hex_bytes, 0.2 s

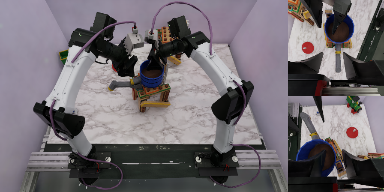R 25 583 497, -85 52 7, 8 -1 100, 58. L -55 546 440, 68 70 23, 33 -1 -94, 70. Camera 848, 0 88 48, 100 0 0

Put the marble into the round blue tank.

81780F7DA8077EC80D52D81C89F72482D82882F967
